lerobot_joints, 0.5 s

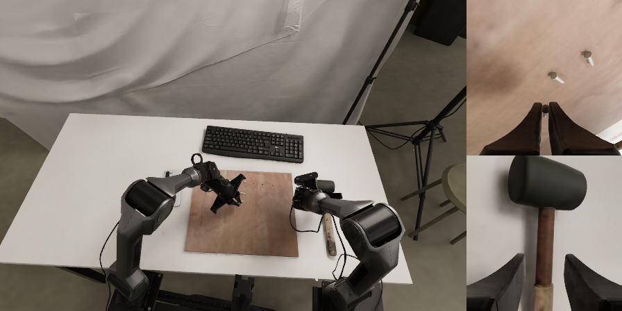R joints 35 102 -41 -58 47 67, 307 -295 69, 35 -50 -79, 0 -84 54, 32. L joints -25 115 -68 -45 42 -45, 296 10 51, -4 -47 -88, 73 -62 30, 6. Camera -104 15 946, 56 2 -83, 5 -100 1
{"right_j1.pos": 34.7, "right_j2.pos": 101.9, "right_j3.pos": -41.3, "right_j4.pos": -58.2, "right_j5.pos": 46.5, "right_j6.pos": 67.4, "right_grip.pos": 32, "left_j1.pos": -25.3, "left_j2.pos": 115.2, "left_j3.pos": -67.7, "left_j4.pos": -44.6, "left_j5.pos": 42.3, "left_j6.pos": -44.8, "left_grip.pos": 6}

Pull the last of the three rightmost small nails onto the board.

{"right_j1.pos": 34.8, "right_j2.pos": 102.3, "right_j3.pos": -41.6, "right_j4.pos": -59.7, "right_j5.pos": 48.0, "right_j6.pos": 68.9, "right_grip.pos": 32, "left_j1.pos": -26.0, "left_j2.pos": 117.8, "left_j3.pos": -67.5, "left_j4.pos": -46.7, "left_j5.pos": 42.4, "left_j6.pos": -79.5, "left_grip.pos": 0}
